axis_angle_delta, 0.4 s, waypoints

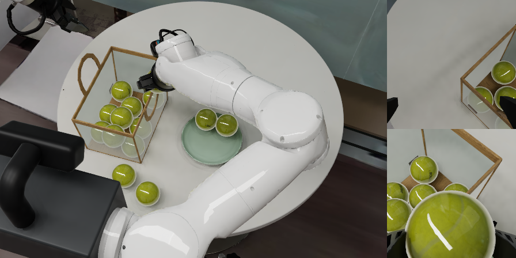R 495 -16 232, 38 37 -85, 68 -74 -2, 63. L 582 239 307, 42 -42 -81, -71 -70 0, 87. Camera -200 -302 1165, 52 14 -84, 27 -96 1

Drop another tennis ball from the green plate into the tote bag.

right position: 1.2 6.0 -0.3; rotation: 0.20 -0.31 0.93 7.4; gripper: 2.3
left position: 0.0 0.0 0.0; rotation: -0.96 -0.16 0.24 0.1; gripper: 8.8
